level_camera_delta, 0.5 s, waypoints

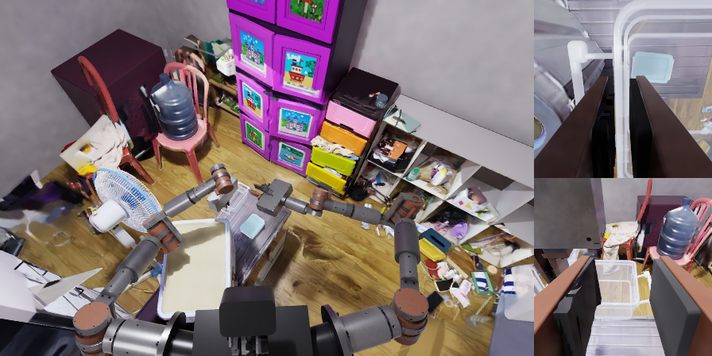R -54 1074 640, -81 28 51, 53 0 85, 27. L -185 1157 613, -3 100 4, 55 -2 84, 7. Camera 1548, 0 84 54, 100 0 0

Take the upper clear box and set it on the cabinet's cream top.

R500500500500500500501 L554457447501498499493
